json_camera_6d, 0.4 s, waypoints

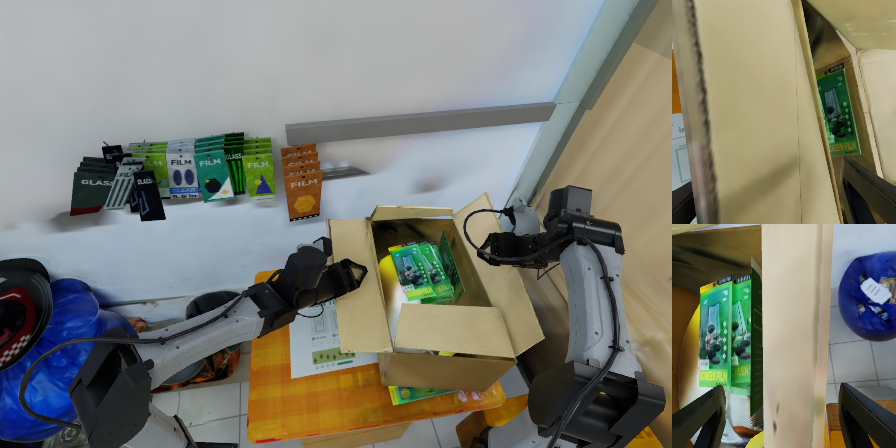R 359 67 747, -23 17 96, 97 9 22, 70. L 36 119 773, 66 -11 74, 64 -42 -64, 69. Camera 873, 1 -68 -74
{"right": {"position": [0.359, 0.067, 0.747], "rotation": [0.053, -0.981, 0.189, 0.972, 0.094, 0.216], "gripper": 0.070}, "left": {"position": [0.036, 0.119, 0.773], "rotation": [-0.381, -0.902, 0.203, 0.643, -0.416, -0.643], "gripper": 0.069}}

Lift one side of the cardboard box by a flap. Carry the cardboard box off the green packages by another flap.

{"right": {"position": [0.357, 0.070, 0.746], "rotation": [0.058, -0.978, 0.200, 0.973, 0.100, 0.206], "gripper": 0.000}, "left": {"position": [0.037, 0.111, 0.769], "rotation": [-0.393, -0.899, 0.194, 0.635, -0.418, -0.650], "gripper": 0.000}}
